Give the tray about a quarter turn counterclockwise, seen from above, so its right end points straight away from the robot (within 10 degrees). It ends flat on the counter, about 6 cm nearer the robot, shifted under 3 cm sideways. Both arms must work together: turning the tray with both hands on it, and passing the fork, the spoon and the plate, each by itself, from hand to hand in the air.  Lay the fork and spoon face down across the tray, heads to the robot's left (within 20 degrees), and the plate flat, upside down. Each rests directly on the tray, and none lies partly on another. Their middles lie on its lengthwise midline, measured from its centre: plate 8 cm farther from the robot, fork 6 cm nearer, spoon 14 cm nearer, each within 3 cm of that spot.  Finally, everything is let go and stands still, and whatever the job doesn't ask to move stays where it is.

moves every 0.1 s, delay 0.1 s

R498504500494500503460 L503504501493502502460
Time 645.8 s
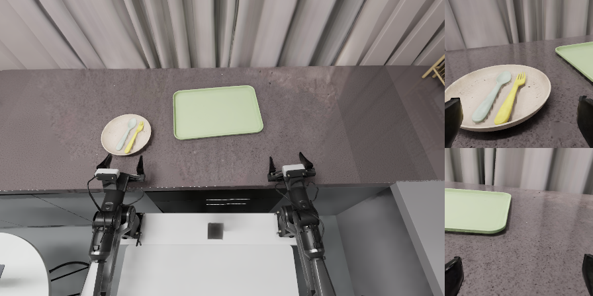C561 R556688346488513598599492513100 L415688346500512599599513499100

R497507500488500506460 L505507501487504504460
R495505502483500511460 L509501503483506507460
R493500503482501515460 L513489505483509509462
R492495505480503520460 L518479510482513513476
R490492507478505523466 L522476514481516515492
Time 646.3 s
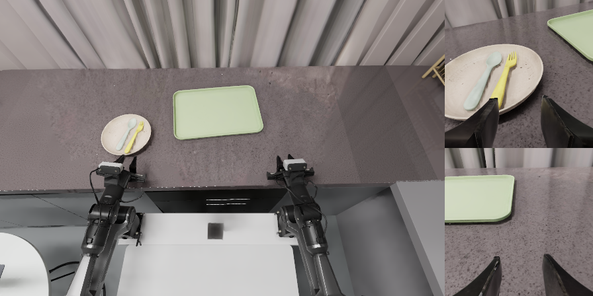C561 R555689347486529595599506513026 L417691347504533594597520488033

R488490510477507524482 L527474518481518516500
R487490512476508524500 L529474521482520517500
R486491513476510523500 L532477523482521517500
R485492514475511522500 L536480524483523517500
R485494516475514520500 L540485524483523516500
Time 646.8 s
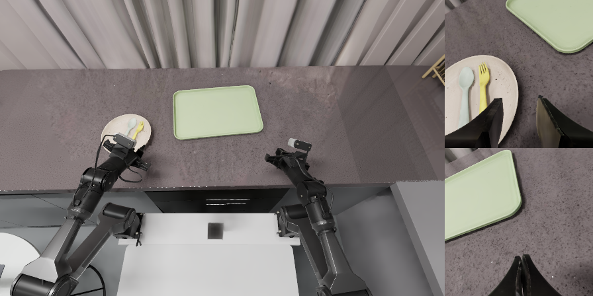C561 R549684351481554582591540495000 L428682355516561578583534456029

R486496517474515517500 L542488523484523516500
R486499517474516515500 L545493521484524515500
R485501517474516514500 L546496520485524515500
R483504516474518512500 L547501517486525515500
R482505516474519512500 L549501514487524513500
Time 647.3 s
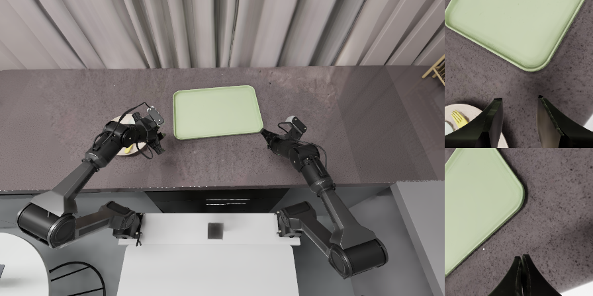C561 R542681360481575563574553459000 L446682368521582553554536423029

R481508515474520510500 L546503509488523512500
R482508515475520508500 L543503506489521510500
R482508512478519506500 L537502501491518508500
R484508509480517505500 L532501498493515506500
R487507505483515503500 L525498495494512504500
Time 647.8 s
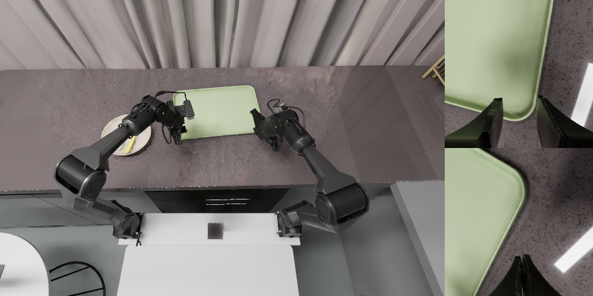C561 R532685372484590541551543425000 L464689377519592533522529407029

R489506502485513502500 L520496494495509503500
R492504499488510501500 L512492492497506501500
R495502497490508500500 L506490490498503500500
R499501494492504499500 L502490489497501500500
R502500492494502498500 L501491490
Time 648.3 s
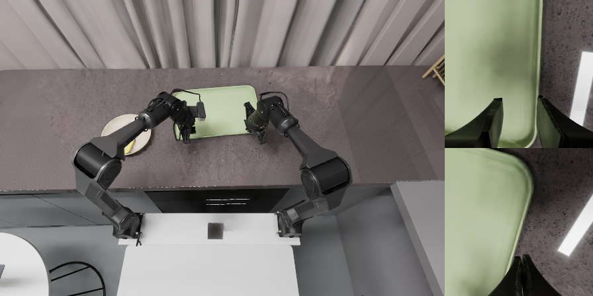C561 R526690378486595530535533412000 L471694379517595527511525404029

R504500490495500498500 L500492490497500500500
R505500489495499498500 L500492490
R505500489495499497500 L500491490498500500500
R505499489496499497500 L501489490
R505499489496499498500 L501488491498500499500
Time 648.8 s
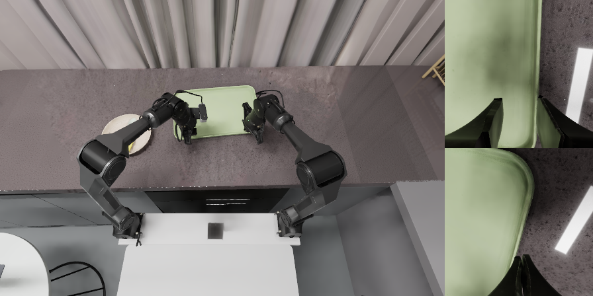C561 R525693379487596526534529411000 L471698380515596523511522403029

R506499489496499497500 L500489491
R506497489496499498500 L500486491
R506494489497499498500 L499483490
R506492488 L499482490
R506491488 L499482490
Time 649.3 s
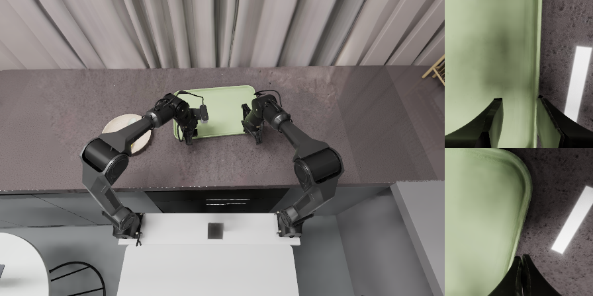C561 R525696380488596524534526410000 L472700380515596522510521403029

R506491488 L499482490
R506491488 L499482490
R505492488 L499483490
R504493491 L499487492
R503496494 L500493495
R502498497 L500498498
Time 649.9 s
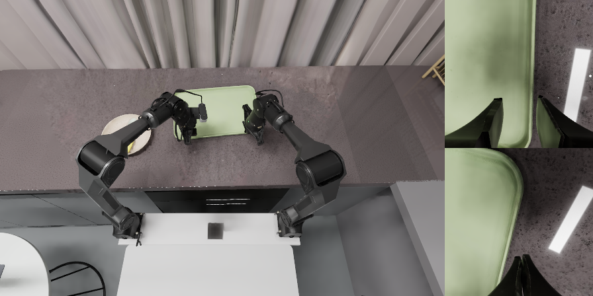C561 R526694377489597522535525410000 L472696378516596522511521403029

hold
hold
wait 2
R501506501499500498504 L500506501499500502500
R502513501497500497500 L500512501498500503500
R501520501495500495500 L500520501496499504500
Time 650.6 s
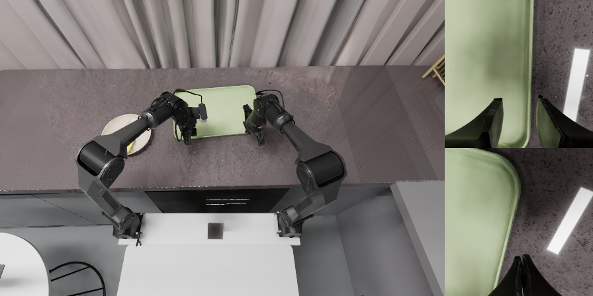C561 R527693377490597522536524410000 L472696378516596522511520403029

R501527500493501494500 L498527500495499505500
R500527500493501494500 L497528500495499506500
R500524500494502495500 L497527500496499506500
R500520500495502496500 L497524500497499505500
R500517500495502497500 L497521499497499504500
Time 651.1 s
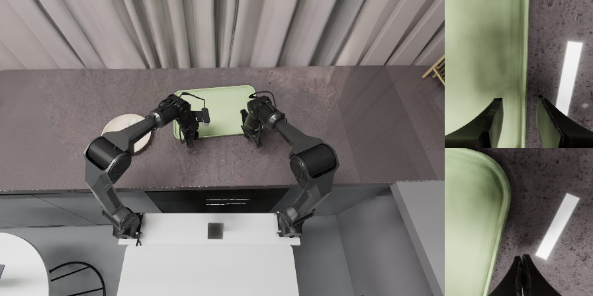C561 R527702377497599515538515409000 L472704377511598516511515402029

R500512504497501498500 L497515499498500503500
R500508507 L496511500
R500505506 L496509500500500503494
R500504504500501500500 L496508501500500502494
R502505505 L499508498500498502488
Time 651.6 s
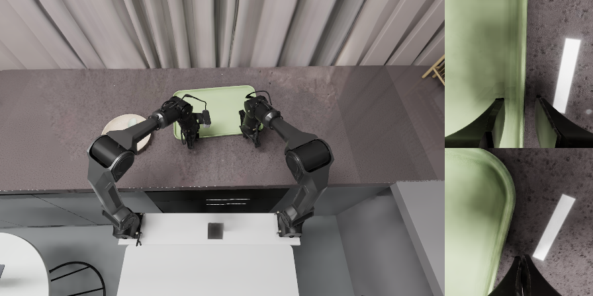C561 R526704378498599513538513408000 L472707377510598515511514402025

R504507507499502500500 L501508494500496502488
R510507509498504501500 L508508484500490502490
R516506510498505502500 L514509475499485501494
R518505509499501502500 L518508469499481501500
R517504509499496501500 L520509466498478501500
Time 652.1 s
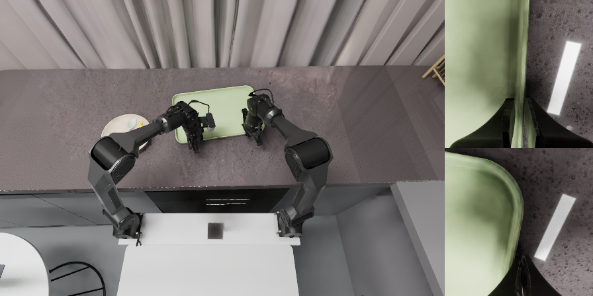C561 R529705381498599512535512407000 L477707372508598517521515403009

R516504510499489500500 L520509467498476501500
R515504510499484500500 L520509468498475501500
R513503511500480500500 L522507470499475501500
R512503511501479500500 L524507472499475501500
R508502509501483500500 L520505480500480501500
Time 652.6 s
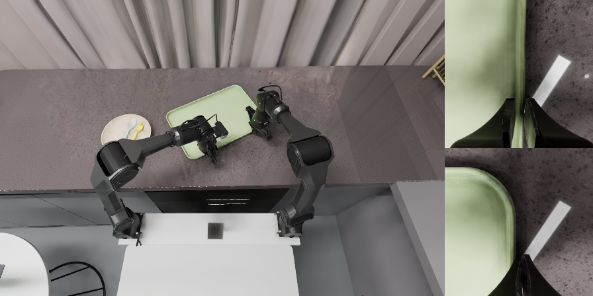C561 R535706386496599512553512416000 L489708359505598519550514415008

R505501507501488500500 L514503487500486501500
R503498504501494501500 L505501495501492501518
R502495502 L500499500502496502518
R501497501 L498491502503499500510
L499483502505501498500
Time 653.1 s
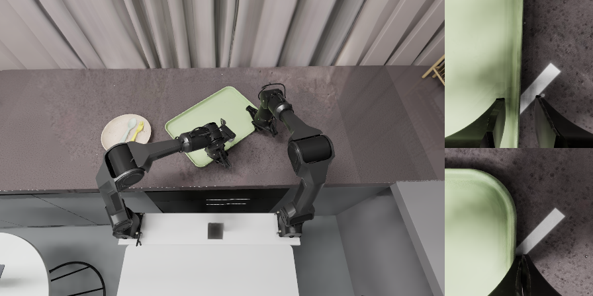C561 R537705387495599513566513426000 L496707354505598519564512424025

R499499500 L493475509505499494500
L488469516505496490500
L474472532503491489500
R500500500 L463479545501488489500
L455486554499486489494
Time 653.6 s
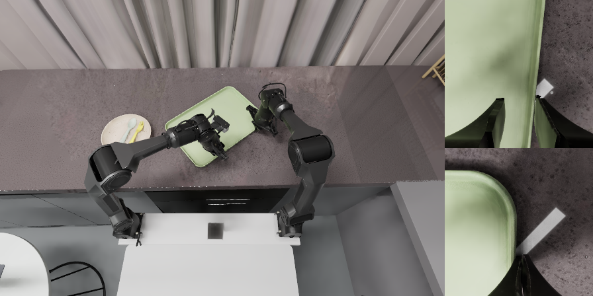C561 R538705388495599513565513425000 L492696360516596524570506429025

L452490557498485489494
L450494559497484489488
L450497561497484489488
L451499561498484489491
L452505559498485489494
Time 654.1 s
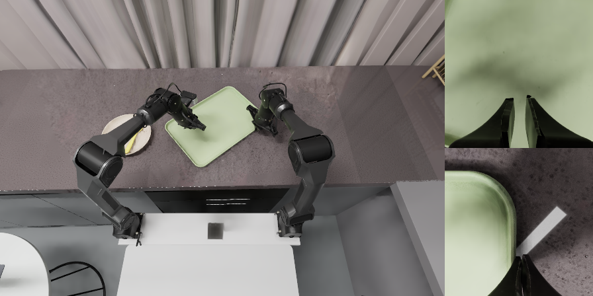C561 R538705388494599513565514425000 L471692382525594524585491449008

L456507553498486491495
L460507548498488491500
L467503540499490492500
L472501533499491493500
L478499525500493495504
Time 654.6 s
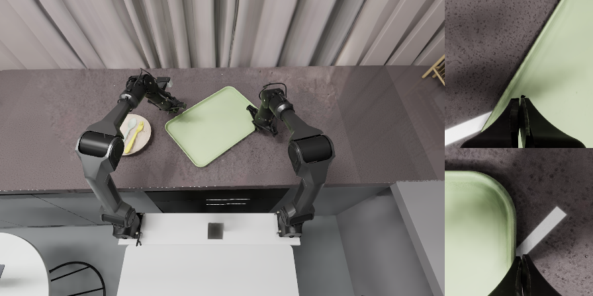C561 R538705388494599513565514425000 L453695402531591527592479467000

L483497521500495496500
L490498513500497497500
L495499507
R500501499 L499501503
L500502502
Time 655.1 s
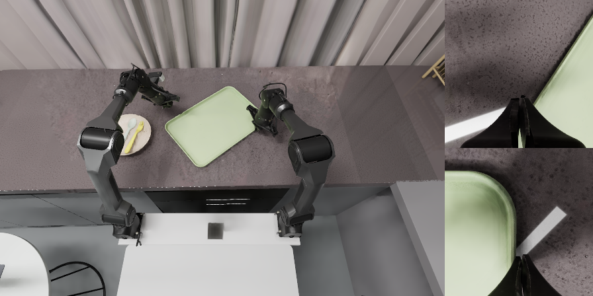C561 R538705388494599513565514425000 L447695408532591528593476474000

L500503502500500498500
L500504502499500499500
L499503502
L499501502
hold
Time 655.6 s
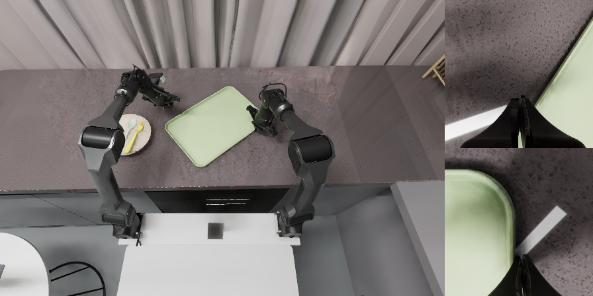C561 R537705387494599513564514425000 L447697408532591527593475474000

L499498501
hold
hold
hold
hold
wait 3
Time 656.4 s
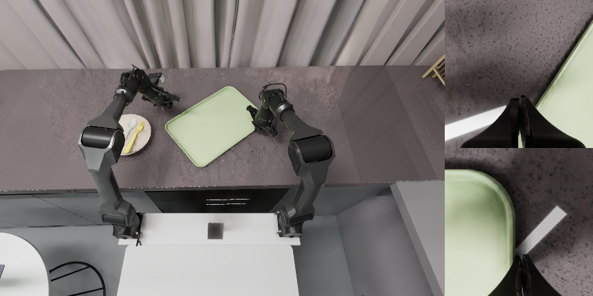C561 R537705387494599513564514425000 L447697408532591527593475474000

L501505500499500500500
L501511500498501501500
L501519499496501501500
L502524498495502502500
L502525498495502502500
L502523497495502502500
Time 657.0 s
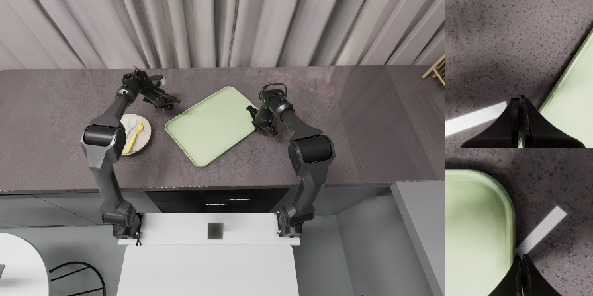C561 R537705387494599513564514425000 L447701408532592524593474474000

R500500500499501500500 L502519497496502502500
L502516497497502502500
R500502496498502500500 L504511496498502502500
R501504492497503500500 L507507494499503501500
R500507497497499500500 L507508488499503502500
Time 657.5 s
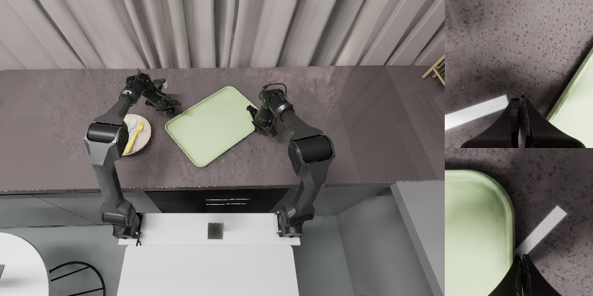C561 R538705387494599513564514424000 L447707408532593519593474473000

R499509503498496500500 L506510482498504502500
R500506517501488499500 L503509472497504503500
R502504529503481498500 L501507465496505503500
R501498540507476498500 L502509456494506503500
R499496545509473498500 L504511451492507504500
